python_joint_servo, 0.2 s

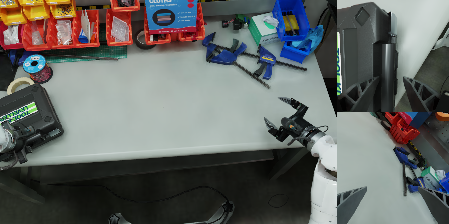R joints -94 -47 128 -102 -3 6 68, 491 -410 105, 83 36 -42, 55 -57 61, 84. L joints 105 29 -96 -85 -38 19 -59, 463 484 109, 32 3 -95, -87 -38 -31, 36. Camera 15 8 1124, 45 -3 -89, -11 -99 -2
right.servo_j([-1.641, -0.822, 2.236, -1.782, -0.059, 0.103, 1.185])
right.gripper.move(0.084)
left.servo_j([1.837, 0.499, -1.670, -1.483, -0.671, 0.328, -1.036])
left.gripper.move(0.036)

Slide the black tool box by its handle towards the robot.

left.servo_j([1.872, 0.496, -1.685, -1.478, -0.677, 0.326, -1.013])
left.gripper.move(0.033)
